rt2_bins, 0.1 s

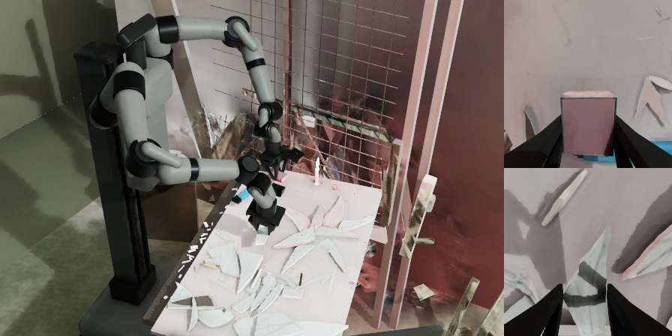R 446 -143 63, -13 18 -97, 99 -3 -13, 37. L 394 155 56, 18 -4 -98, -27 -96 -1, 39. Camera 883 -1453 1231, -28 78 -56, 94 34 0

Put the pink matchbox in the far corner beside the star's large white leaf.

0 128 128 128 129 126 129 159 129 125 128 130 128 121 149
